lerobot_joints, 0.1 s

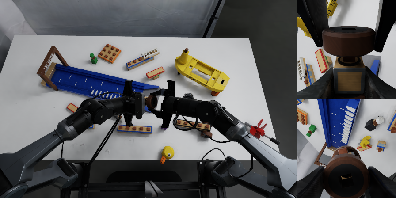R joints 53 74 -49 41 30 96, 239 -33 228, 37 69 -63, -91 14 -38, 51. L joints -47 77 -56 -18 28 70, 252 12 208, 42 -60 -68, -84 1 -53, 31. Camera -6 2 851, 38 -2 -92, -1 -100 2
{"right_j1.pos": 53.4, "right_j2.pos": 73.7, "right_j3.pos": -48.7, "right_j4.pos": 41.1, "right_j5.pos": 30.2, "right_j6.pos": 96.0, "right_grip.pos": 51, "left_j1.pos": -47.2, "left_j2.pos": 77.5, "left_j3.pos": -55.6, "left_j4.pos": -17.7, "left_j5.pos": 27.7, "left_j6.pos": 70.0, "left_grip.pos": 31}

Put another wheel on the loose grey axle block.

{"right_j1.pos": 53.8, "right_j2.pos": 74.4, "right_j3.pos": -48.8, "right_j4.pos": 41.5, "right_j5.pos": 29.5, "right_j6.pos": 95.5, "right_grip.pos": 10, "left_j1.pos": -47.2, "left_j2.pos": 77.5, "left_j3.pos": -55.6, "left_j4.pos": -17.7, "left_j5.pos": 27.7, "left_j6.pos": 70.0, "left_grip.pos": 0}
